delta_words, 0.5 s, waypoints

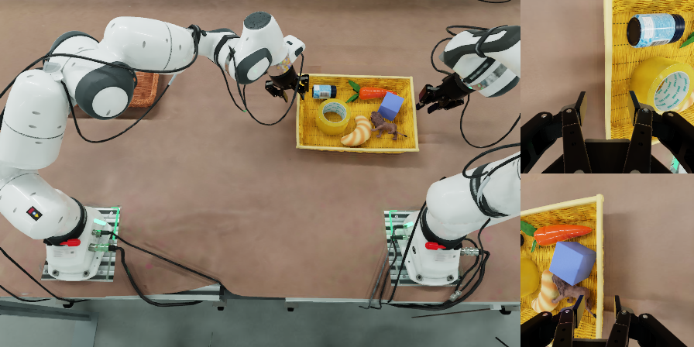R 521 1078 666, -34 94 3, 94 34 -9, 43. L 108 1088 712, 34 94 -3, 94 -34 -7, 52. Camera 1185, 0 93 38, 100 0 0

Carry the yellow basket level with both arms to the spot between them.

R left 24 down 62 tipaway 0 close 1 L right 19 down 60 near 4 open 1
